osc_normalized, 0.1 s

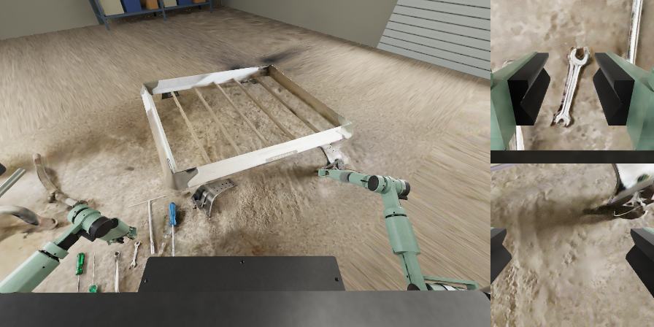R 724 -424 212, 72 2 -69, -2 -100 -5, 75. L 446 500 95, 17 7 -98, 38 -92 0, 32. Base. Camera 105 -1 957, 67 -1 -74, -1 -100 1

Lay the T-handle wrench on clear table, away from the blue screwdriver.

[0.000, 0.000, 0.000, 0.000, 0.000, 0.000, -1.00, 0.033, -0.124, 0.007, 0.000, 0.002, 0.006, 0.30, 0.000, 0.000, 0.000]
